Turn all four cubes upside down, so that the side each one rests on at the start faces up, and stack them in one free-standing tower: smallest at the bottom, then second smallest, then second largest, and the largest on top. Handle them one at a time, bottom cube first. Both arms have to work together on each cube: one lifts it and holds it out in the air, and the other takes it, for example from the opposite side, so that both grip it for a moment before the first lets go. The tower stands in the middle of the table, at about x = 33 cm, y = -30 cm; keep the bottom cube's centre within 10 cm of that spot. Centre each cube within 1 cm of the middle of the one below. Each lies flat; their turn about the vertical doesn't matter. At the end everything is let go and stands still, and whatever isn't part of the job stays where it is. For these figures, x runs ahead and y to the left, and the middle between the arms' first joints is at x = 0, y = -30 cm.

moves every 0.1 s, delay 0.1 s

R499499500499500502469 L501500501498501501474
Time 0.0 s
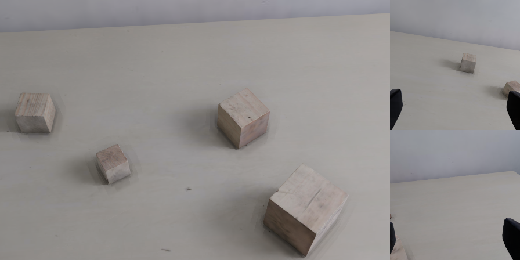C554 R581621305503520598600505496100 L425624298493524597599488510100

R497498501498500505469 L503500503496502503474
R493495502495499511483 L507499507490506506488
R491492502492499516500 L510498512486509509500
R488490503490499519500 L513497517484511510500
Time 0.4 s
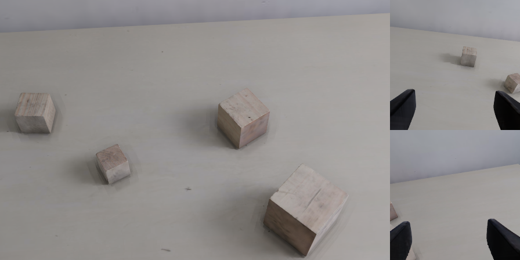C554 R579621305500523597599513497069 L426625299495531595599493508075

R487490503489499521500 L515498521483513510500
R485490503489499522500 L516499526484514511500
R484490503488499522500 L517500530484515512500
R483490503488499522500 L518502533485516512500
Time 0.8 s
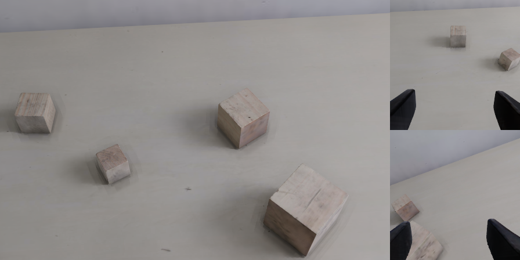C554 R575618306492535593594533496069 L430626306503551586600504494075

R482490503488499522500 L520503535485516510500
R481490504488500522500 L522506537486517509500
R480490504487500522500 L524509537485516508500
R486493503491500515500 L518507525489512506500
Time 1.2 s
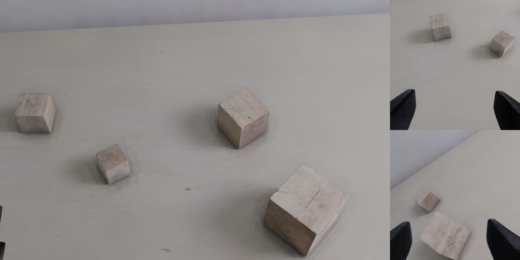C554 R569615307481545587584554491069 L436627318510567574596513475075

R485493503491500515500 L518509523490511505500
R482492503490500516500 L520512526488513506500
R485493502491500513500 L517509522491511505500
R485493503490501514500 L519512522490512505500
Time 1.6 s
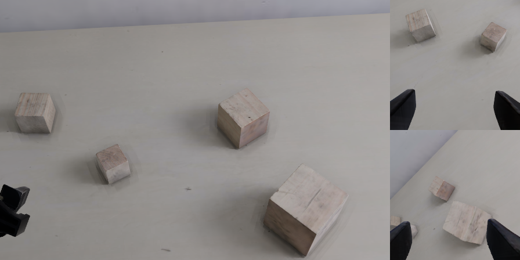C554 R563612307471550582572568484069 L441631327514577562590515460075

R483493503489500515500 L522514524489513505500
R479491504487500517500 L525517527488515505500
R476490504486499519500 L526518526488515505500
R474489504485499520500 L525518522488514504500
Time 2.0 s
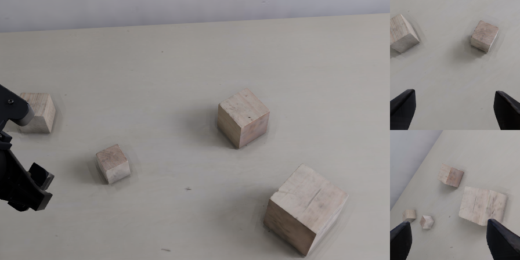C554 R558610308463555575560576474069 L447636336518585550583515446075

R473489504485498520500 L525518520489514504500
R474489505486499520500 L523518517490513503500
R475490505486499519500 L523517515490512503500
R477490505487499518500 L522516512491511503500
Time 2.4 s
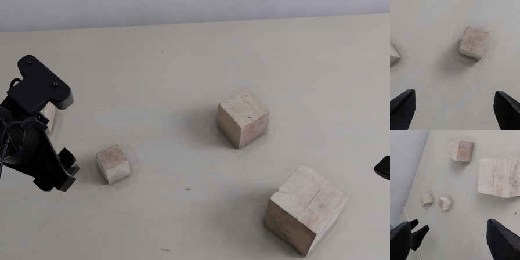C554 R550607309450557565543582462069 L453642343520591537573511432075

R478491504487498516500 L521516510491511502500
R480491503489498514500 L518515508492510502500
R483492504490499513500 L516515507493510502500
R489494503493500509500 L512510503495507501500
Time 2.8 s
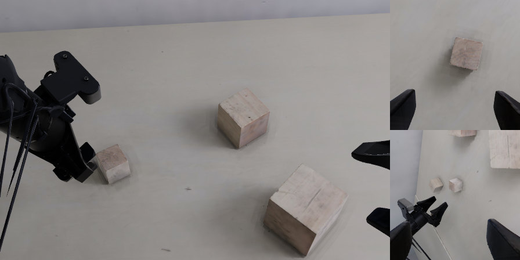C554 R543605310439556556530582451069 L459647348521594526565507424075

R491495502494499507500 L511508501495506501500
R491495502495499506500 L511507501495505501500
R493496502496499505500 L510506501496504500500
R494496502496500505500 L509506500497504500500
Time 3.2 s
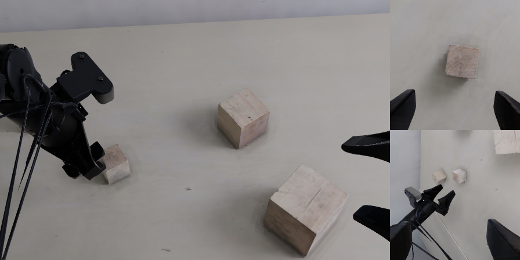C554 R540604311435555553524580446069 L461650350521596521560504420075

R493496501496499505500 L508506500497504500500
R492496502496499505500 L509506500497504500500
R492496502496499505500 L509506500496504500500
R494496502496499504500 L509505499496504500500
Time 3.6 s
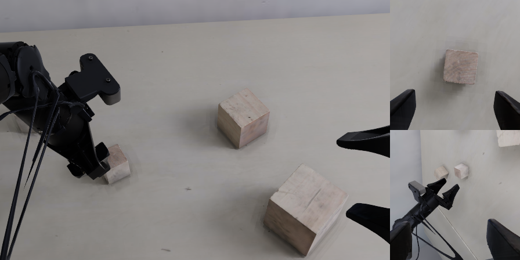C554 R538603311433554551520579443069 L463652351521596518557502418075

R495496501497499503500 L509505499497504500500
R496497500498499502500 L508504499497503500500
R497498500 L506502498498502499500
R497498500 L504501498
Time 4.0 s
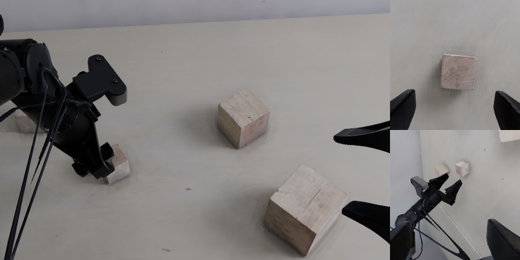C554 R538603311432554550519578441069 L464653351521597515555501417075

R497498500 L504500498
R498499500 L504500498
L503501498
L503500498
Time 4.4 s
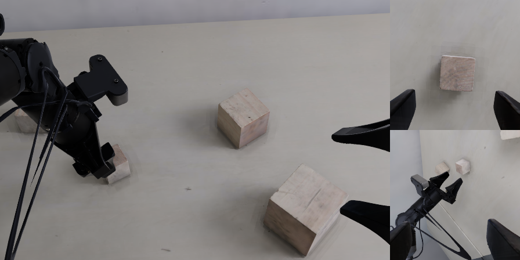C554 R537602311431554549518578440069 L464653351522597514555500416075

L502500498
hold
hold
hold
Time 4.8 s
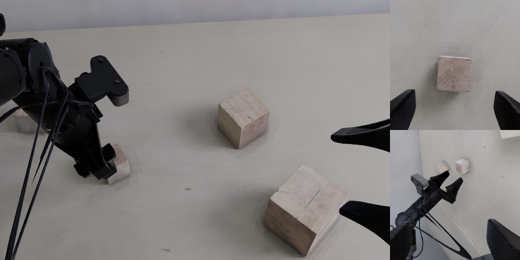C554 R537602311431554549518578440069 L465654351522597514554499416075

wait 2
R498499501499500502500 L502504501500501500500
R495498501497499503500 L503508503
R490495502494499507500 L505514505501502500500
R485494503491498510500 L507517508501503500500
R483493504490498512500 L507518509502502500500
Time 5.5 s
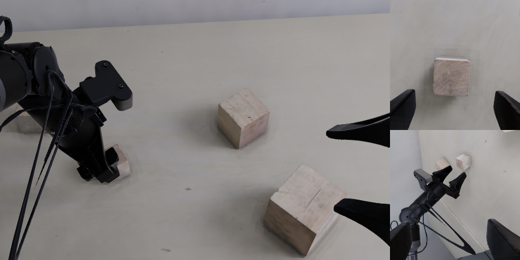C554 R535601312428552546515576437069 L466657351522597512553498415075

R484493503490498512500 L506517508
R489495502493499508500 L504511506
R491496501493499507500 L503509505
R491496501494500506500 L503509504
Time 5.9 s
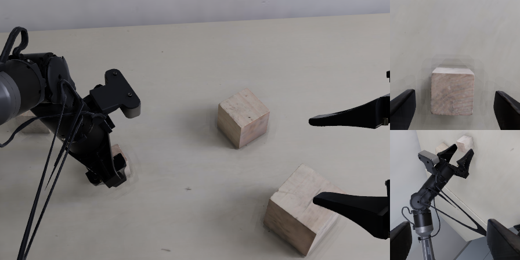C554 R530600314422549539509571430069 L468662352522597512551499414075

R492496501495500506500 L502509504
R493497501495499505500 L502509503
R494497501495499505500 L501509503
R495498500496499504500 L501507503
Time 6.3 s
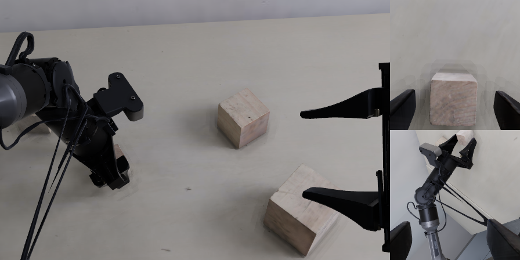C554 R528599315419546536505567426069 L469664353522597512551499414075

R496498500497500503500 L501507502
R496498500497500503500 L501507502
R497498500497500502500 L501506502
R498499500498500502500 L500506501
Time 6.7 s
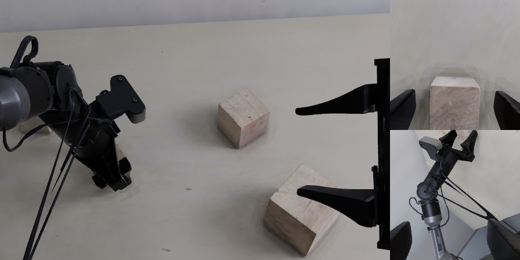C554 R527599315418545535503565424069 L469666353522597513551499414075

R498499499 L500504501
L500503501
L500502500
L499502500
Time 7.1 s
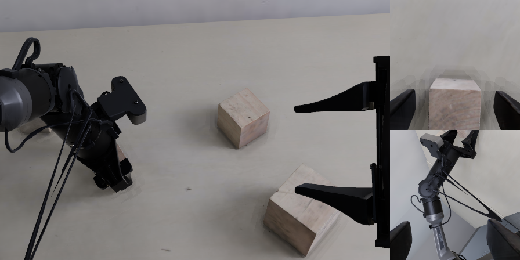C554 R527598315417544535503564424069 L469667353523597513551499414075

L499502501
L499502500
hold
hold
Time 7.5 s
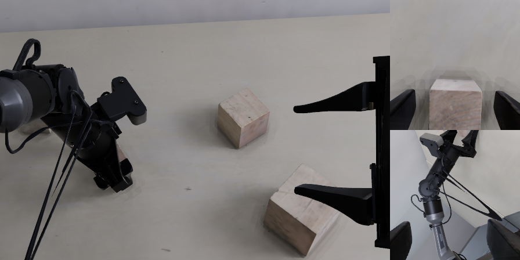C554 R526598315417544534503564423069 L469667354522597513551500414075

hold
hold
hold
L500500500500500500460
L500500500500500500460
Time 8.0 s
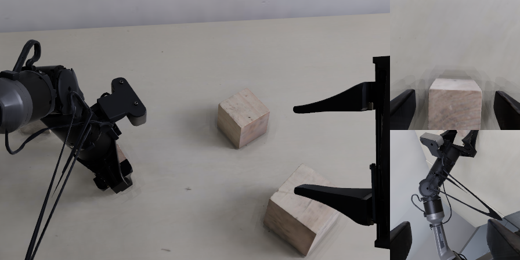C554 R526598315417544534502564423069 L469667353522597513551500414067

L500500500500500500460
L500500501500500500461
L500500500500500500463
L500500500500500500463
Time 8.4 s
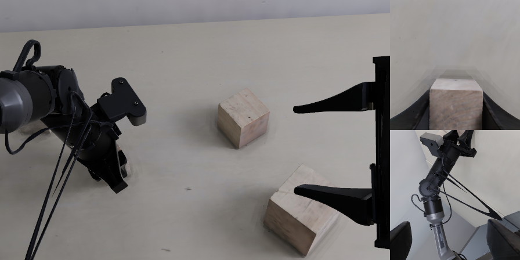C554 R526598315417544534502564423069 L469667353522597513551500414038

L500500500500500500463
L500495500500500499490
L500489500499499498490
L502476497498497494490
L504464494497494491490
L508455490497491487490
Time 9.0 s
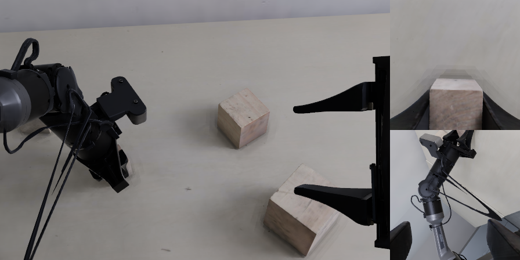C554 R526598315417544534502564423069 L470665352525596512553497415038

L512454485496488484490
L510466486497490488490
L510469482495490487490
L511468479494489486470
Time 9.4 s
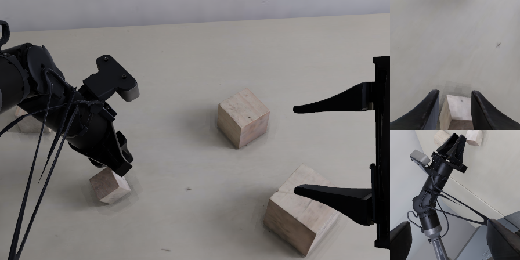C554 R526598315417544534502564423069 L474652349538592514560487421020

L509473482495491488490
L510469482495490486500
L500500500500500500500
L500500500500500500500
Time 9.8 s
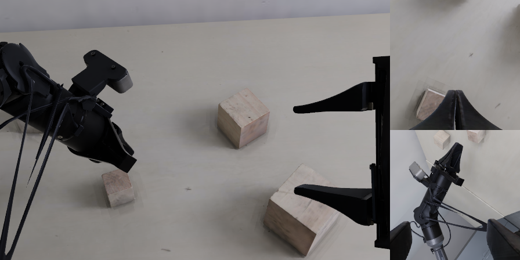C554 R526598315417544534502564423069 L477645344548587514565476428000

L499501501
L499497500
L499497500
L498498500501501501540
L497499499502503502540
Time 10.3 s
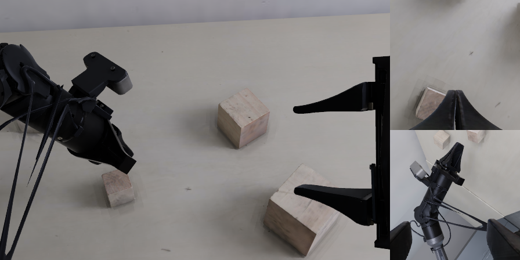C554 R526598315417544534502564423069 L477646344547587513565476428006

L494503498503508506540
L490506497505513510540
L488509496506516513528
L488509496506518513511
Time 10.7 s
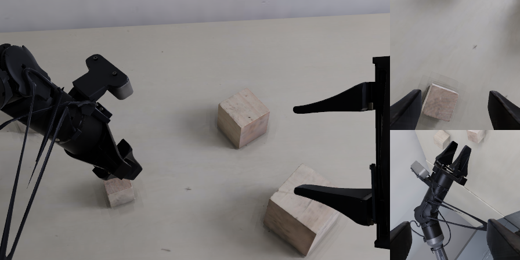C554 R526598315417544534502564423069 L475647344543590513561482423068

L492506497504513509500
L492506497503511508500
L493505498502511508500
L493505498502510507500
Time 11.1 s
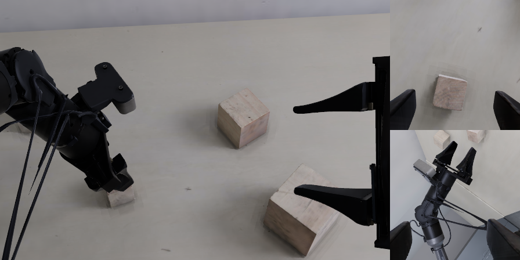C554 R526598315417544534502564423069 L472650343535593512551491414074

L493505498502510507500
L493504498502510507500
L495503498501507506500
L496503498501506505500
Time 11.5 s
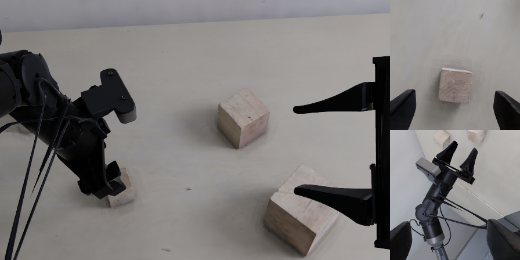C554 R526598315417544534502564423069 L470651343530595511543497410074

L496502499501506504500
L496502499501506504500
L497502498501506504500
L498501499500504503500
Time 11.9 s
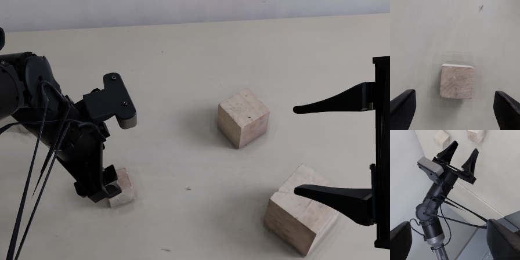C554 R526598315417544534502564423069 L469652342527596511539499408074

L499501498500503502500
L499501499
L499500499
hold
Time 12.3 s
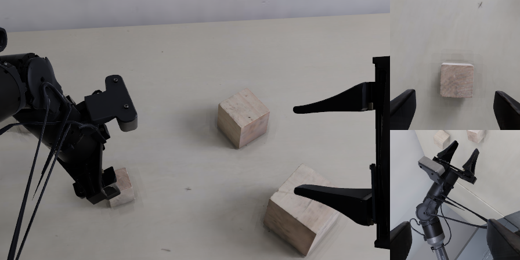C554 R526598315417544534502564423069 L469653342526596511537500407074

hold
hold
hold
hold
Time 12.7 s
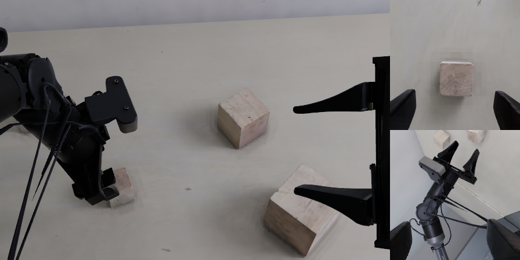C554 R526598315417544534502564423069 L469653342525596510536500407074

L501504500
L502508500
L503515500499500501500
L504521500
L504522501
L504521502
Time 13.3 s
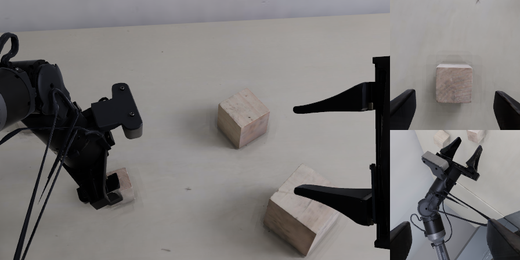C554 R526598315417544534502564423069 L470657342524597508535499406074

L503514501
L503512501
L503512501
L503511501
